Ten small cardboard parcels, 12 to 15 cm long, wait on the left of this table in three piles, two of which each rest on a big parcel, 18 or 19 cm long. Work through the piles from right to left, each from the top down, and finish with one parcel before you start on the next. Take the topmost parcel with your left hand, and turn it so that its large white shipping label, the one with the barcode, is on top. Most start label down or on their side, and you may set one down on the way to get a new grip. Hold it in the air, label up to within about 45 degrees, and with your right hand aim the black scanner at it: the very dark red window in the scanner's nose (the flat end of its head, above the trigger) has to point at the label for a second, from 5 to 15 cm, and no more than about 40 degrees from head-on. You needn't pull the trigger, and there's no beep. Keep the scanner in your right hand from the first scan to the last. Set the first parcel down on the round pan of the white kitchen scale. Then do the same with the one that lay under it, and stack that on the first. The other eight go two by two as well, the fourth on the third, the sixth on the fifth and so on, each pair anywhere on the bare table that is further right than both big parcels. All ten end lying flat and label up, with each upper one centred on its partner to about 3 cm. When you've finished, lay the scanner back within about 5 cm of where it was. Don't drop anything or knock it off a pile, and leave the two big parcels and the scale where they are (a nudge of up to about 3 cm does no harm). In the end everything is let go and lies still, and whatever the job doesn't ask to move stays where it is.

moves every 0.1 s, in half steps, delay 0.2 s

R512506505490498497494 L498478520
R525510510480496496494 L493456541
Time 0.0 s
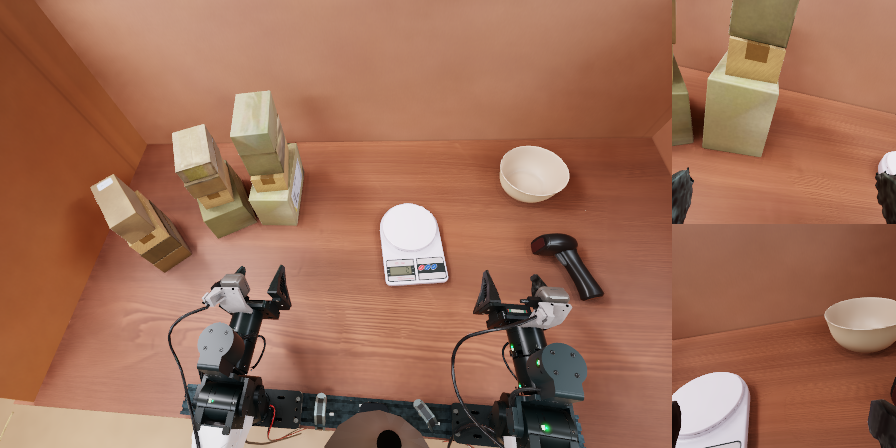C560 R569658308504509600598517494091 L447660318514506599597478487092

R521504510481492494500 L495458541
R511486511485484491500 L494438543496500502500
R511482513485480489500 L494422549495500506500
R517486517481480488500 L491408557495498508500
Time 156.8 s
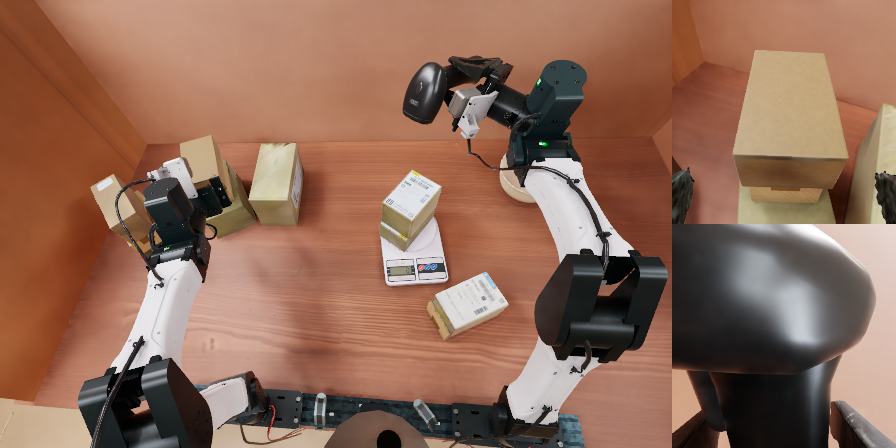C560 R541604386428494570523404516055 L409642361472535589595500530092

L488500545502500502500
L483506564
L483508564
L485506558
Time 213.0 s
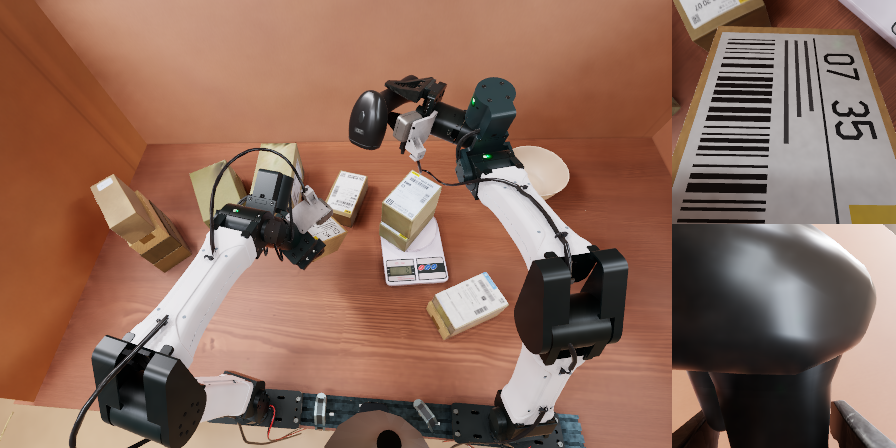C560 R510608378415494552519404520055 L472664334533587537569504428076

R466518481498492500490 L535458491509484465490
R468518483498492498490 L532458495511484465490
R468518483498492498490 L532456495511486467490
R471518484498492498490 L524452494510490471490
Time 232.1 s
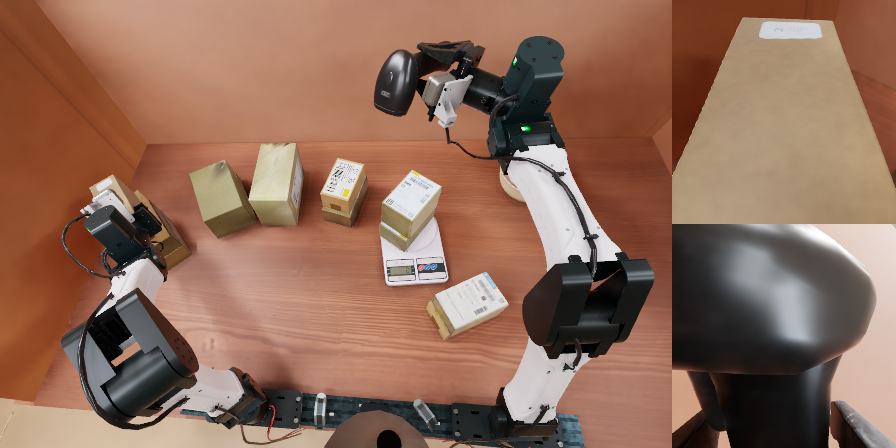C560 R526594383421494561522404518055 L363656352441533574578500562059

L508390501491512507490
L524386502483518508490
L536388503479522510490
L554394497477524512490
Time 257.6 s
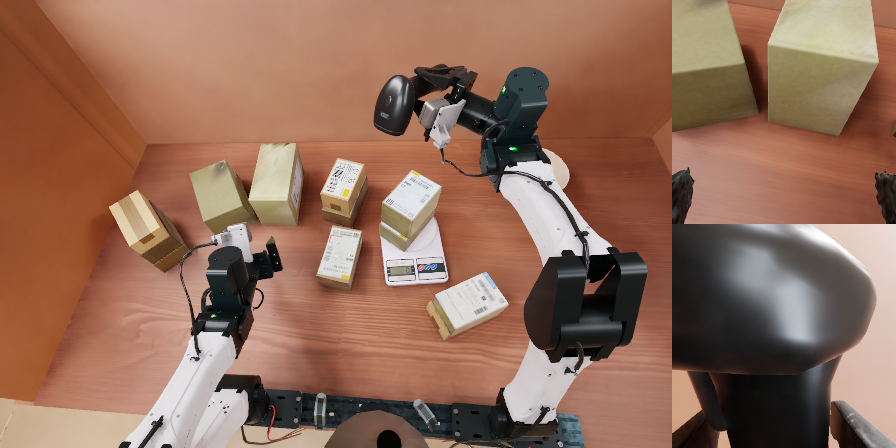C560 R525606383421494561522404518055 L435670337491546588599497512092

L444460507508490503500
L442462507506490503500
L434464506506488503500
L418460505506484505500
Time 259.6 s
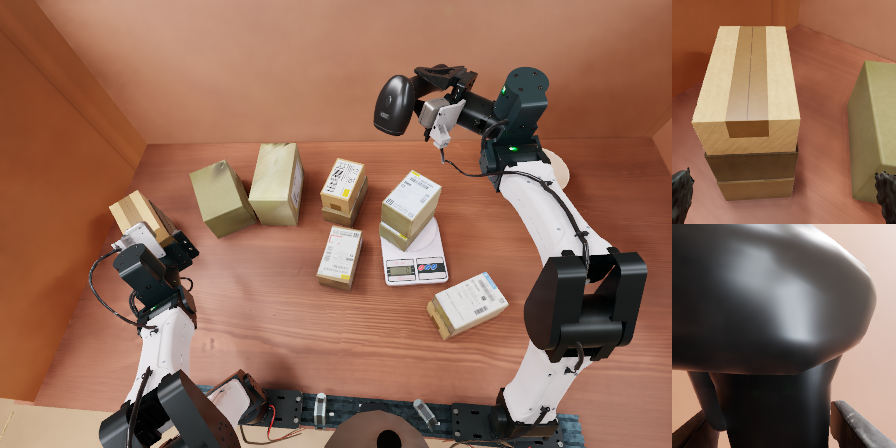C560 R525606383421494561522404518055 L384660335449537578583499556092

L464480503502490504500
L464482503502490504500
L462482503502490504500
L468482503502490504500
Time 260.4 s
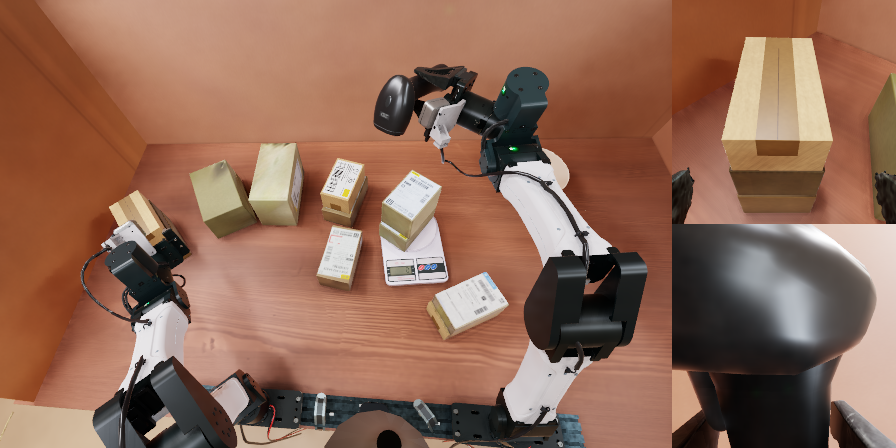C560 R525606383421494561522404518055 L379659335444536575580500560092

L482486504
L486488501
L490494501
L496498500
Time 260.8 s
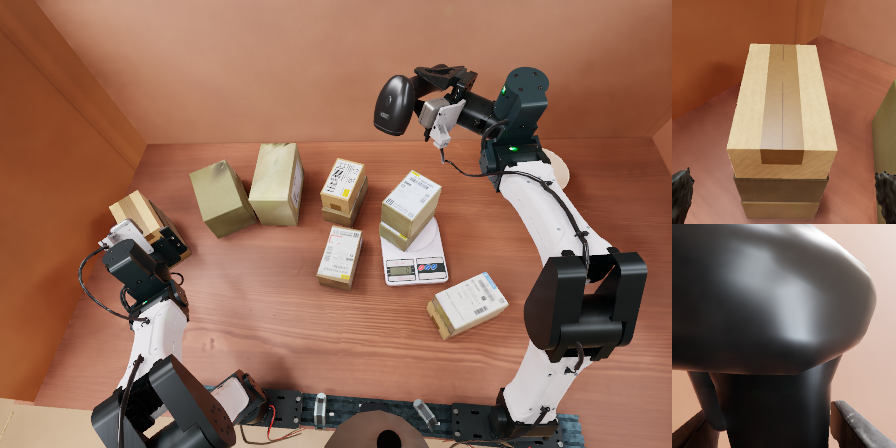C560 R525606383421494561522404518055 L377657335443535574579500561092

hold
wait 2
L482500524
L464500549
L464502549502500500500
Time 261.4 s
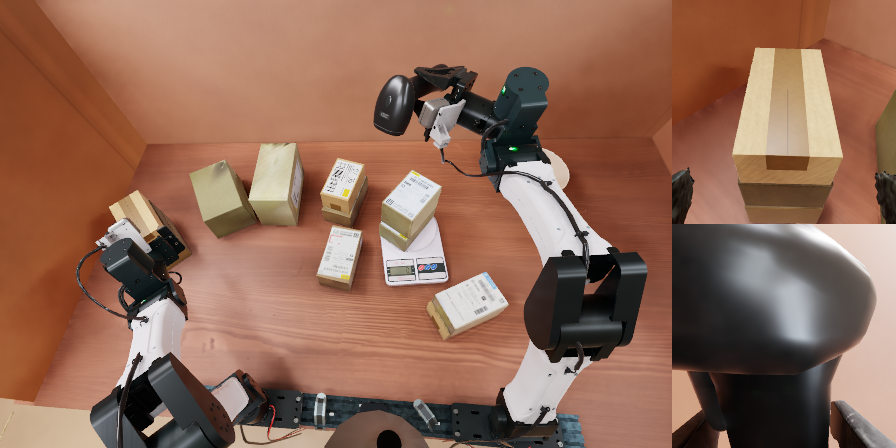C560 R525606383421494561522404518055 L375657338442535574579500562092

L466506549
L466504547
L468504545500500502500
L475510536
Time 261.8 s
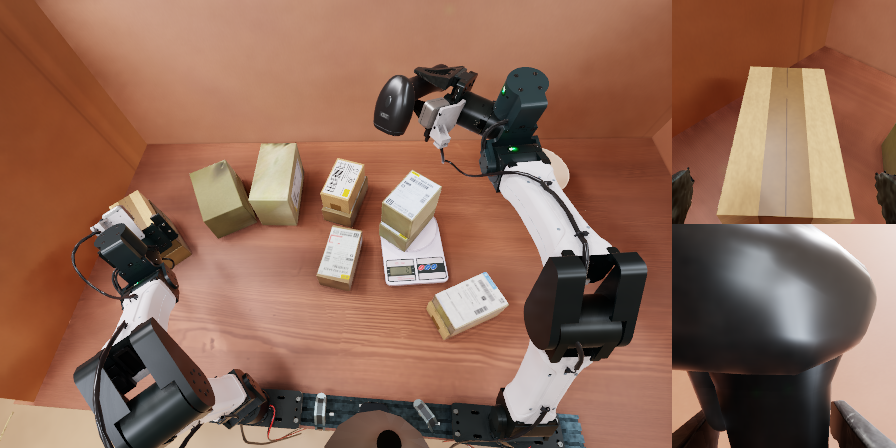C560 R525606383421494561522404518055 L368658347442534574578499562092

L480512530
L484516525500502502500
L490512519
L497516510
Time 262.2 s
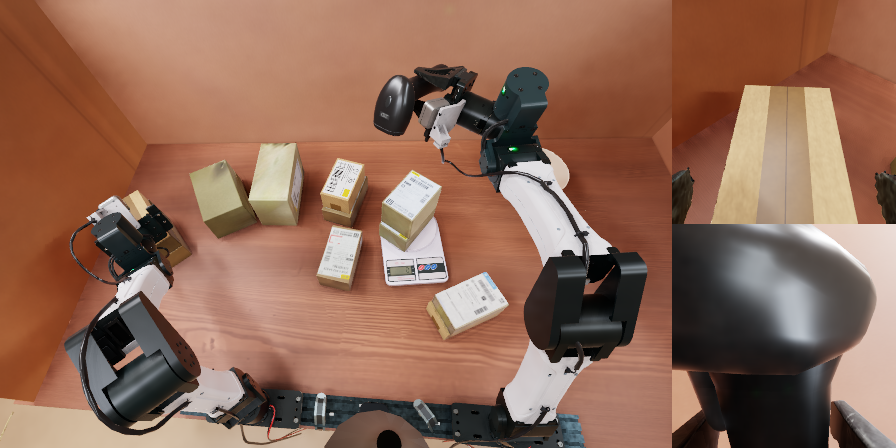C560 R525606383421494561522404518055 L364659351441533574578500562092

L500516504
L502518502
L504524500
L506532497
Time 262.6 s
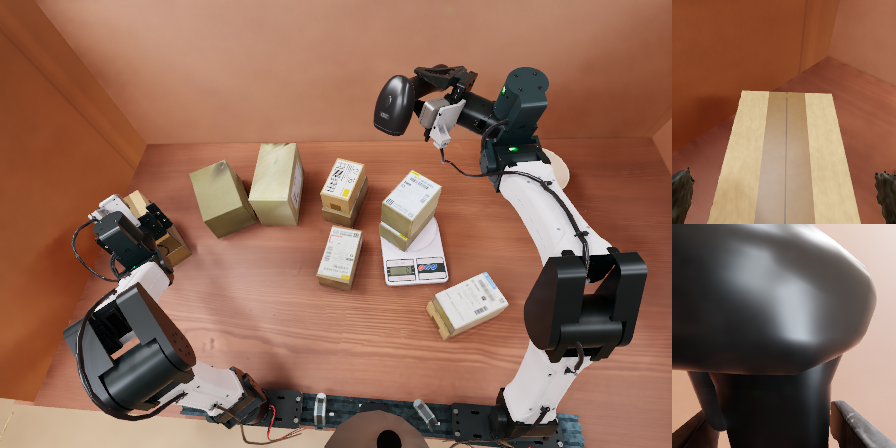C560 R525606383421494561522404518055 L363660353441531574578500562092

L508536497
L508536495494502497500
L509536493494502497500
L511532491494502497500
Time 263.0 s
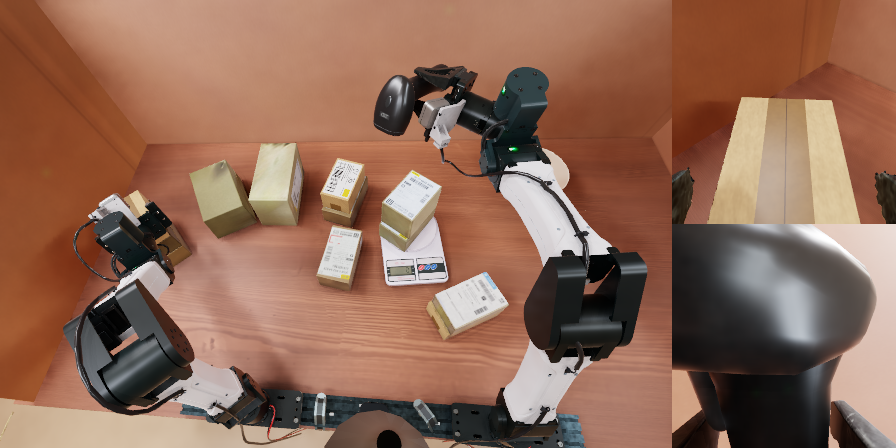C560 R525606383421494561522404518055 L362660354441530575578499562092

L511532491494502497500
L511532491494502495500
L511532491494502495500
L509526493494502497500
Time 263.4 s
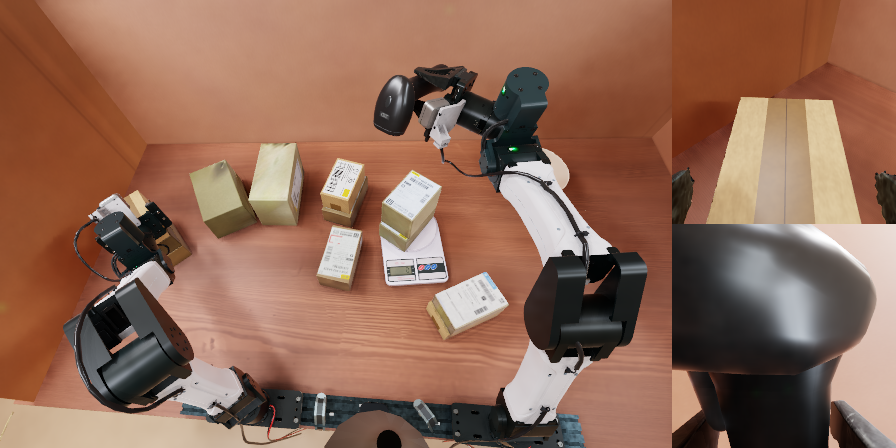C560 R525606383421494561522404518055 L363661354441530575578499562092

L508518495
L504510498
L502506500
hold
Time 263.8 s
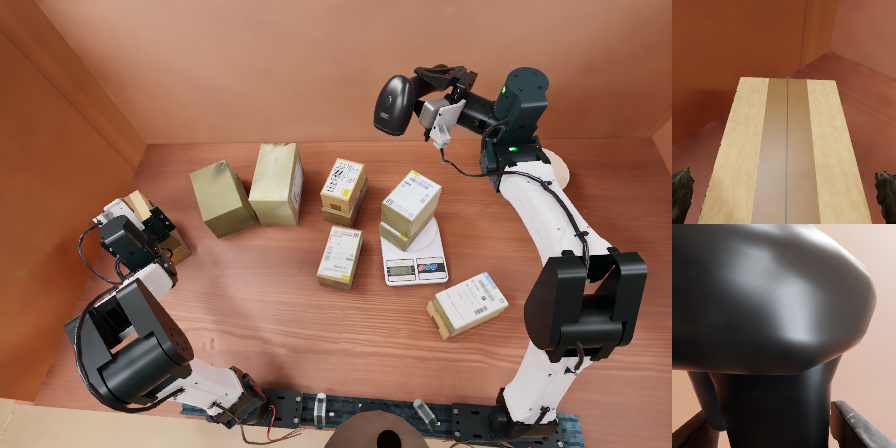C560 R525606383421494561522404518055 L363664352441532574578500562092

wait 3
L502528500
L500556498
L500552498
L502530498
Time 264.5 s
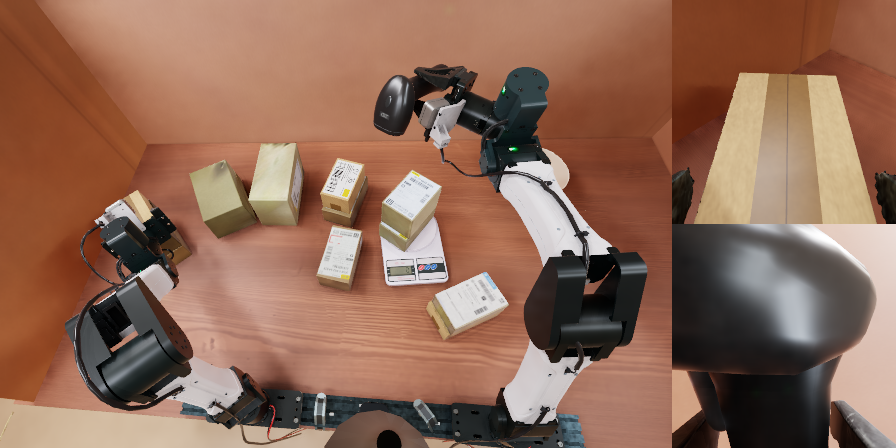C560 R525606383421494561522404518055 L363667352441531574578500562092

L498496502
L498486502
L498486502
L498486502
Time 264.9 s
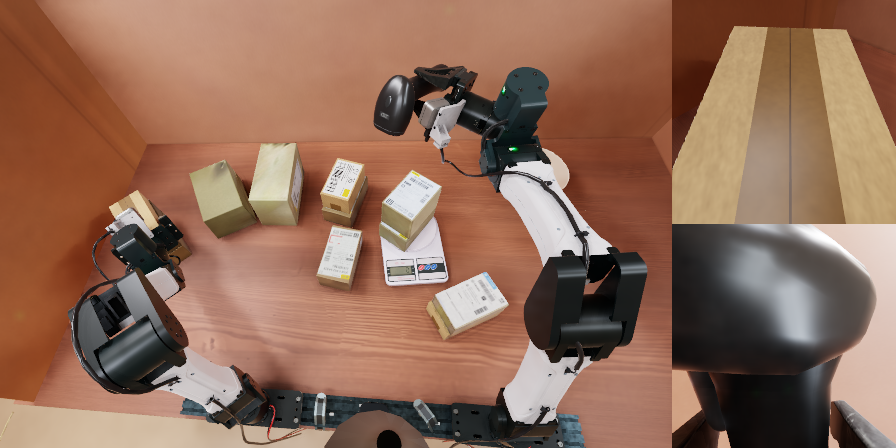C560 R525606383421494561522404518055 L364673352442535573578500562092

L498488502
L498490502
L498490502502500502467
L498492502502500502467
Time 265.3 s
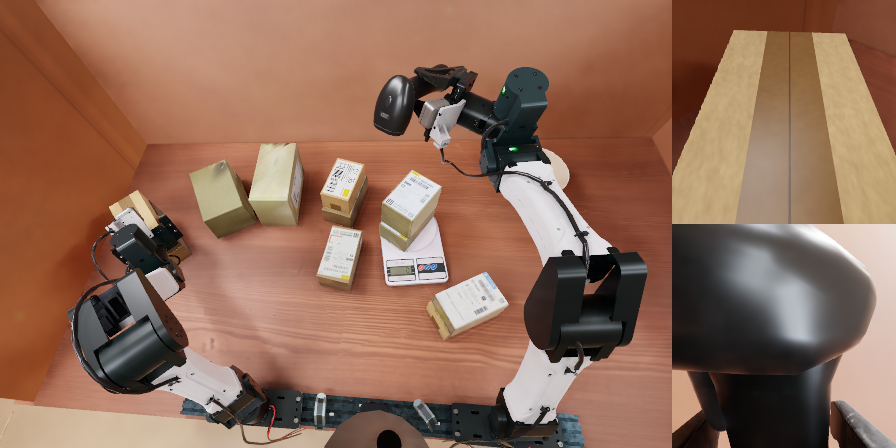C560 R525606383421494561522404518055 L364672352442534574578500562092

L498492500502500502482
L498492500502500502482
L500494500502500500482
L500458502508500505490
L500420502515500511490
L504402500510492499490
L510396497505486486490
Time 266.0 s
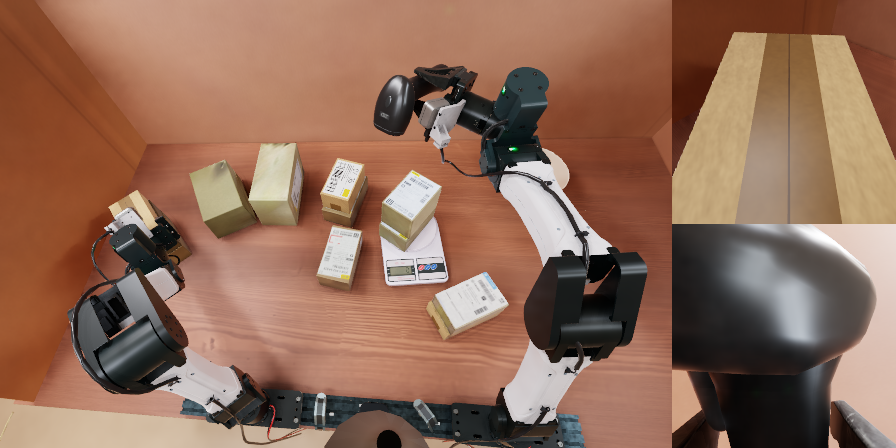C560 R525606383421494561522404518055 L364670352441532574578500562078

L520398498504478476490
L528396500508472471490
L546406496507470469490
L551412490507466467490
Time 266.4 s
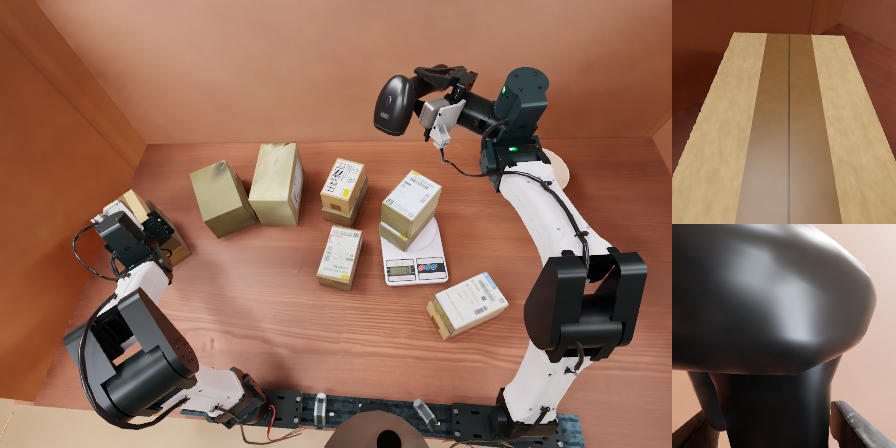C560 R525606383421494561522404518055 L369662348443551565572494569078

L559418485507464467490
L563420483509462467490
L563424483509462467490
L563428481509462467490
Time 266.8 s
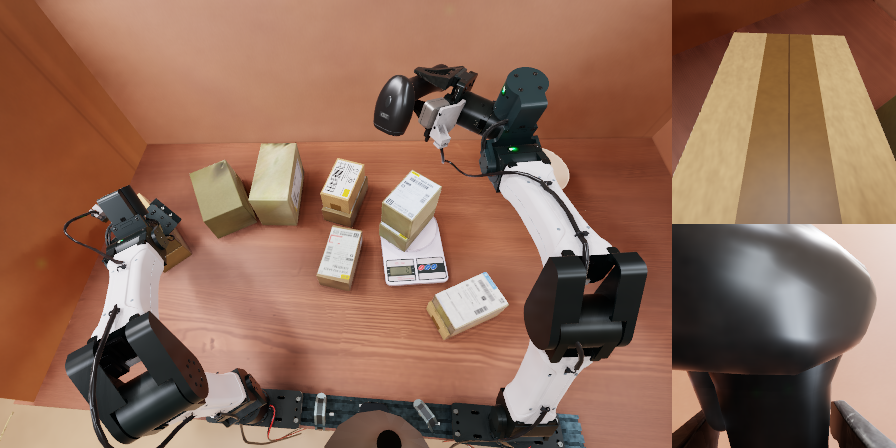C560 R525606383421494561522404518055 L381657344449569551560486579078

L561434481509462467490
L561442481507462465490
L557452483505464465490
L555464485503464464490
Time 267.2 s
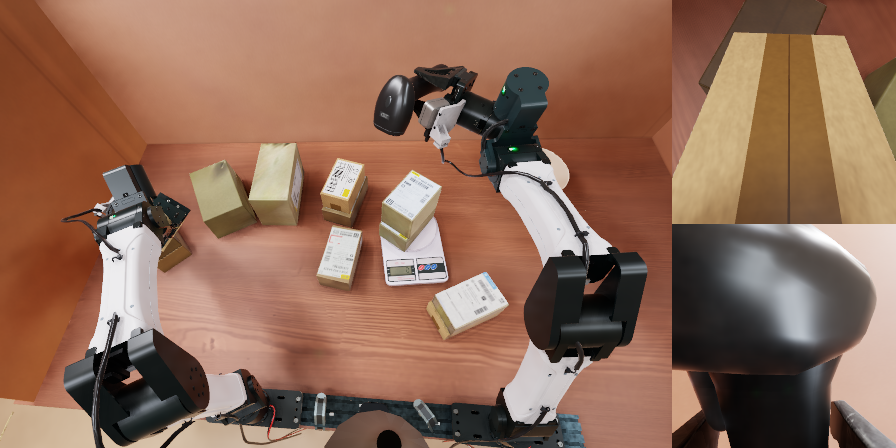C560 R525606383421494561522404518055 L393651338457582539543481588078

L557484489501468460490
L559500491496468456490
L561510489494470454490
L561516491494472454490
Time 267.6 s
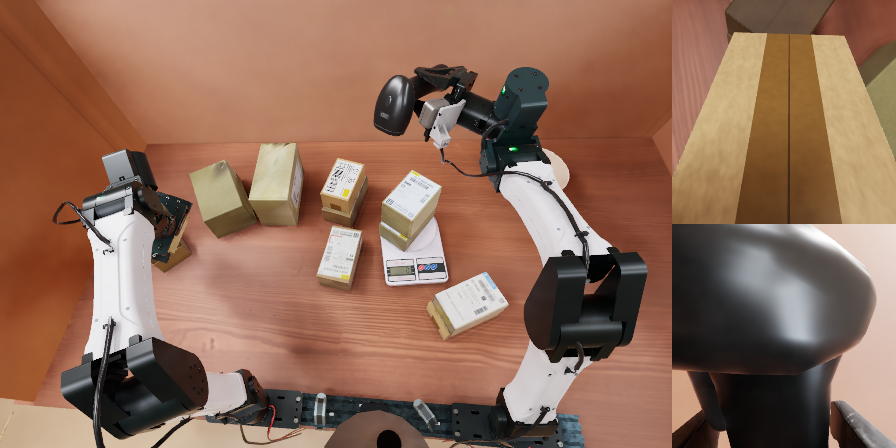C560 R525606383421494561522404518055 L401648333468590529527479594078

L565526488494472454490
L567534488492474455490
L571546484488474453490
L576562477484476451490
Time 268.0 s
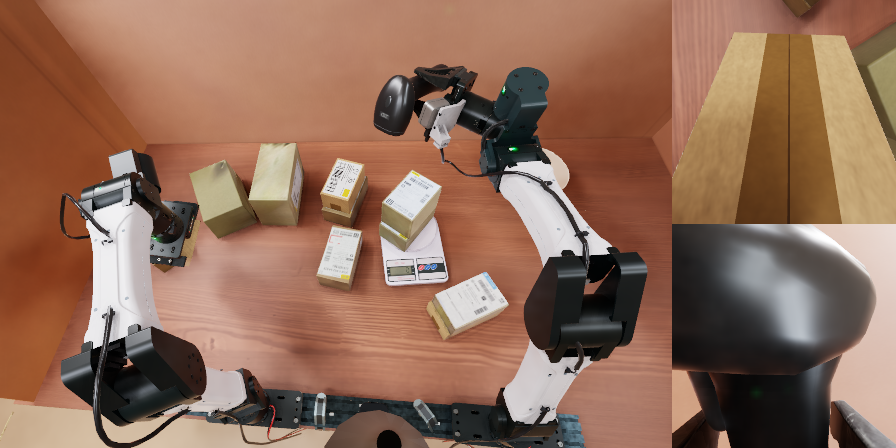C560 R525606383421494561522404518055 L409652330486597522510479597078

L576576473478476450490
L574578474477476448490
L555554483483482463490
L547552486483482463490
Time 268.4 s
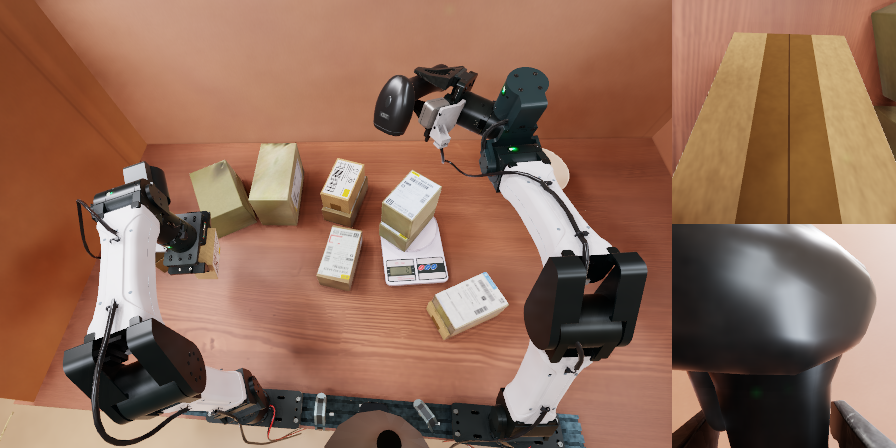C560 R525606383421494561522404518055 L419661326507599514495487599078

L539552491485482463490
L535550489485484467490
L523548492486486475490
L516542495490490483490
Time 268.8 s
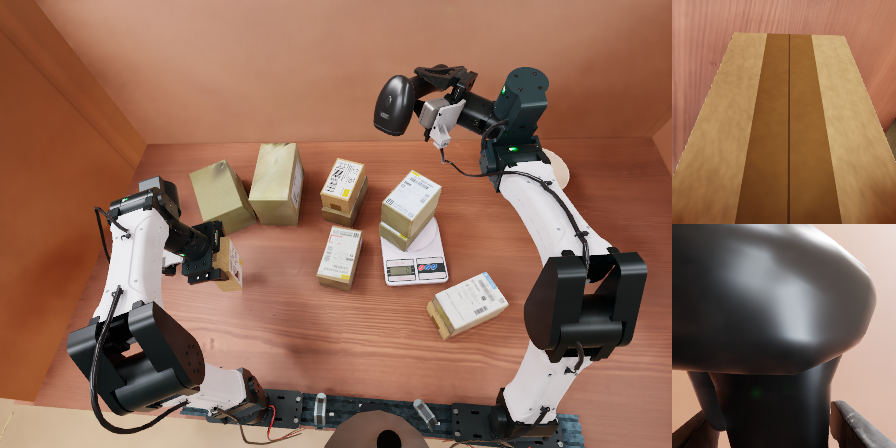C560 R525606383421494561522404518055 L425670324524597508486495599078

L511542493491492487490
L511538491491494489490
L509532491491494491490
L509530491491494491490
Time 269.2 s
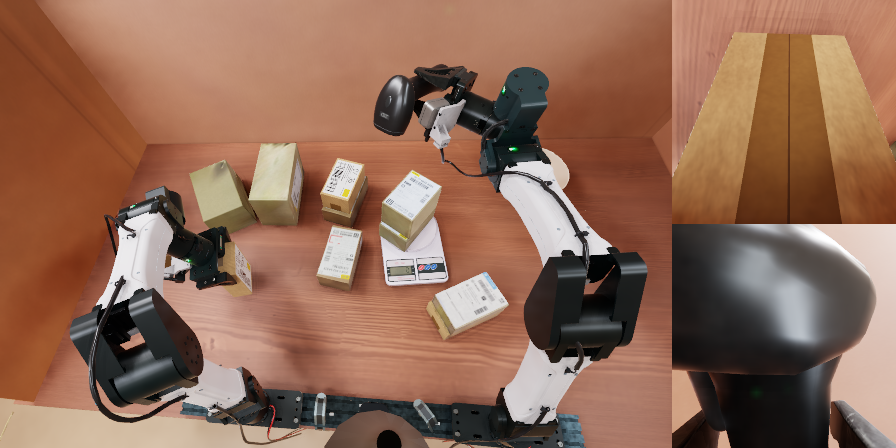C560 R525606383421494561522404518055 L426674324528596508484496599078

L507528491489494493490
L507528491489494493490
L507528491491494493490
L507524491491494493490
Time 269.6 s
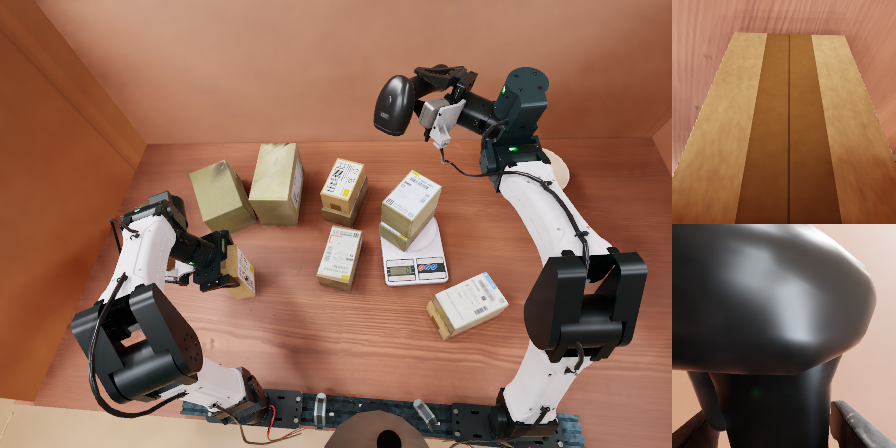C560 R525606383421494561522404518055 L426677324530595508483497599078

L507518489491494493490
L507512491492494495490
L507512491492496495490
L507510491492496495490
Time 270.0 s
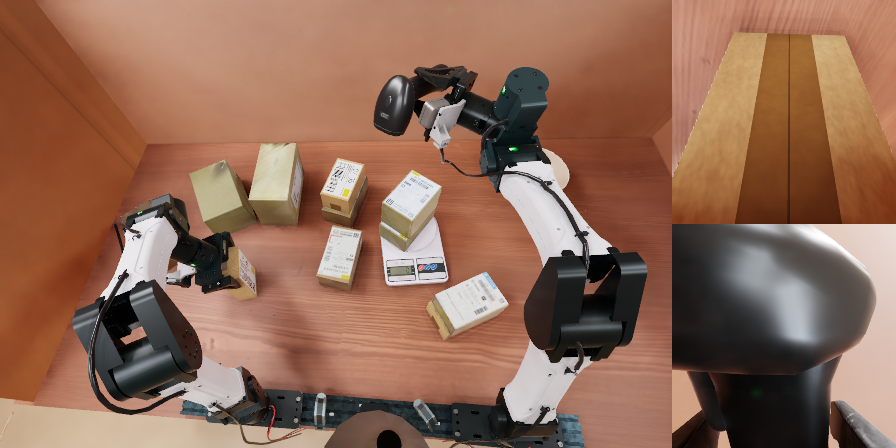C560 R525606383421494561522404518055 L426679324530595508483498598078

L507510491492496495490
L505508494494496497490
L504506496
L504504498
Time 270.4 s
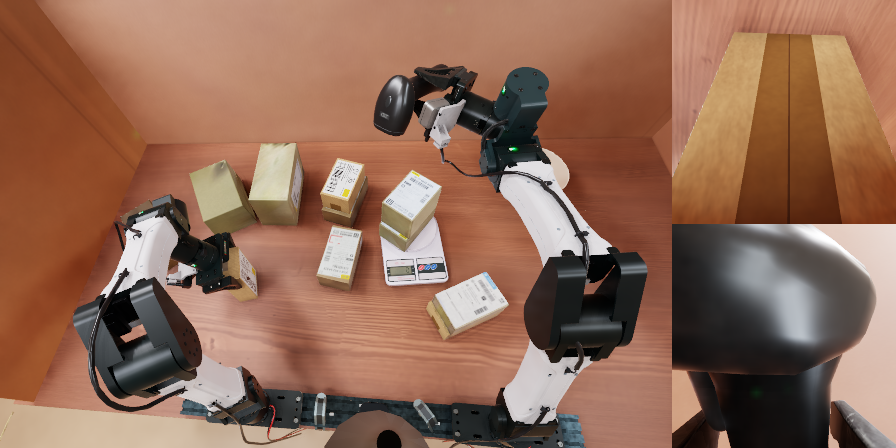C560 R525606383421494561522404518055 L427680324532595506481500598078

L502502498
hold
L502502498498500500515
L502502500500500500515
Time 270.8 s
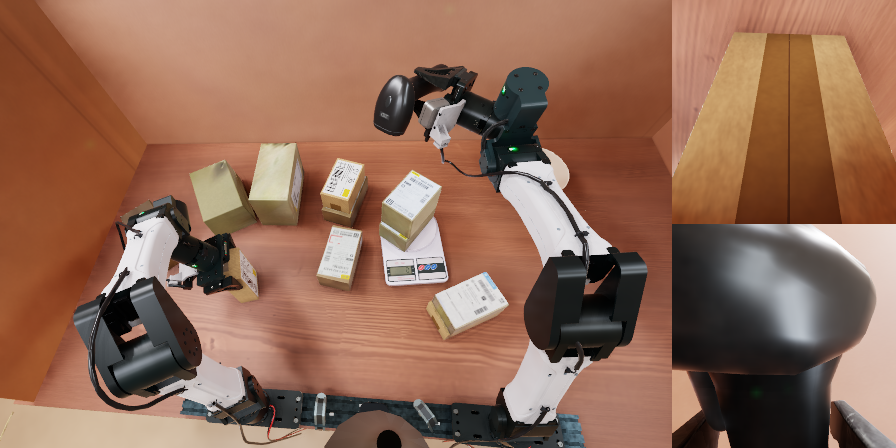C560 R525606383421494561522404518055 L427680324532595506480500598079

L500502500500500500511
hold
hold
hold
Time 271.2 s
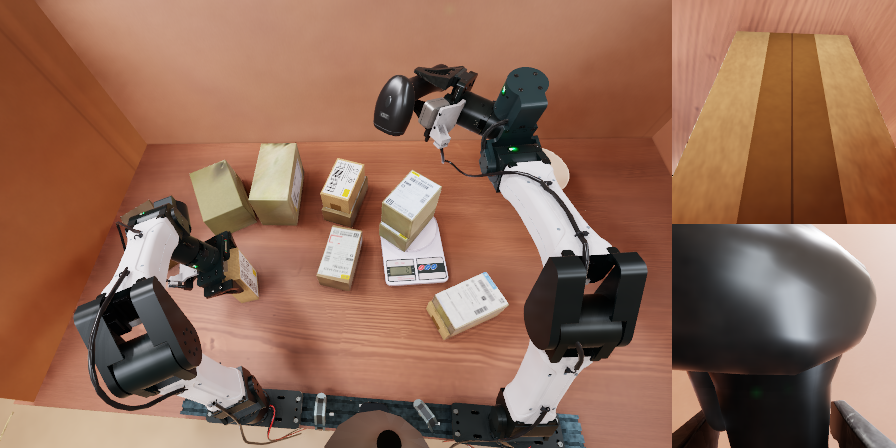C560 R525606383421494561522404518055 L427680323533594505480502598092

L498470504
L497442506
L493424515501502516500
L488420519505502530500
L487422511502500542500
L485420507500500550500
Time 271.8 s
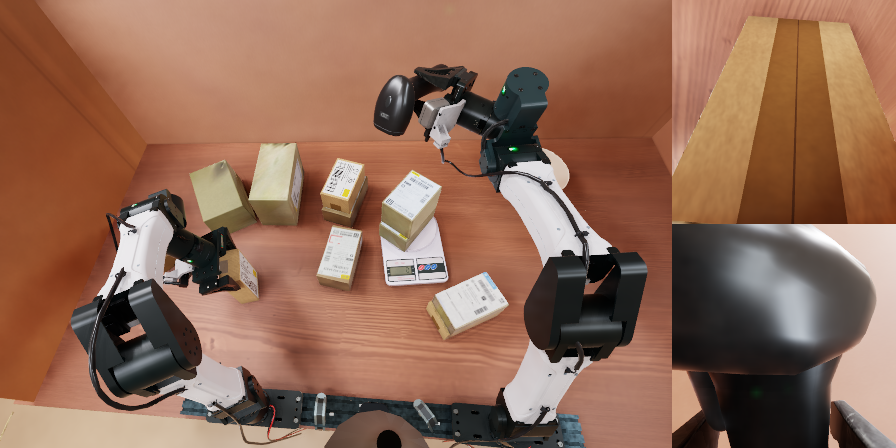C560 R525606383421494561522404518055 L428671323529596501481505598092

L480414506503498556500
L476412504503496558500
L476434502510540543500
L474454504512584527500
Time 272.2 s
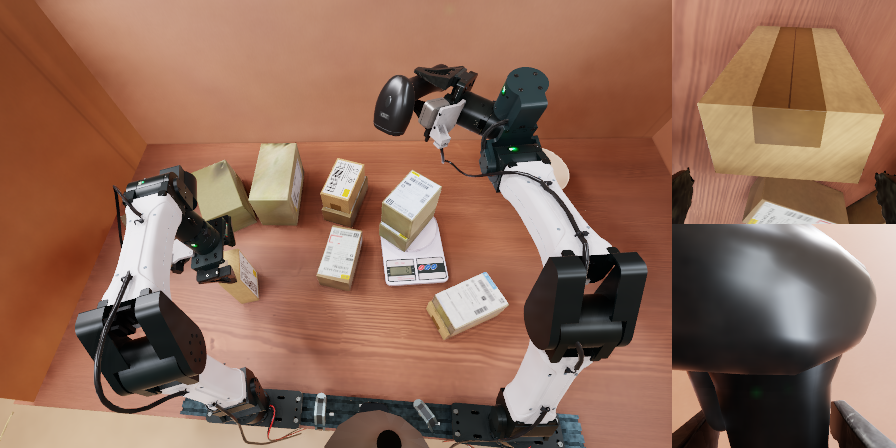C560 R525606383421494561522404518055 L428662323508600496484505599092

L478470502511622517500
L484472503511646511500
L488474505509656507500
L490474505509662507500
